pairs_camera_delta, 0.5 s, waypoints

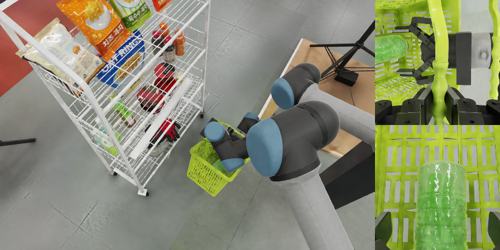R 199 195 1467, -54 83 15, -77 -55 33, 85. L 180 77 1238, 29 19 94, 61 -79 -3, 8. Camera 1620, 0 -50 -86

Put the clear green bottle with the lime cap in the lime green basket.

R: position x=+90 y=-140 z=-23 rotation rx=+0.7 ry=+0.3 rz=+0.0 grip=-1 | L: position x=+0 y=+0 z=-1 rotation rx=-0.1 ry=+0.2 rz=+0.2 grip=-8
